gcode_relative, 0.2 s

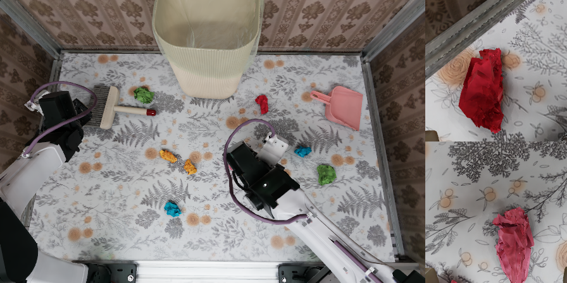R 333 -149 87, 47 -22 -85, -47 -88 -4, 71. L 470 447 73, 52 54 -66, 73 -68 1, 71. Camera 214 -14 750, 25 0 -97, 1 -100 0

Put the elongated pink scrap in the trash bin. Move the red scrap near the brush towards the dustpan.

T1 G91 G1 X1.0 Y0.0 Z0.6 A0.2 B-0.5 C0.1 S70.2
T2 G91 G1 X0.2 Y0.3 Z0.4 A0.3 B-0.1 C-0.1 S69.8
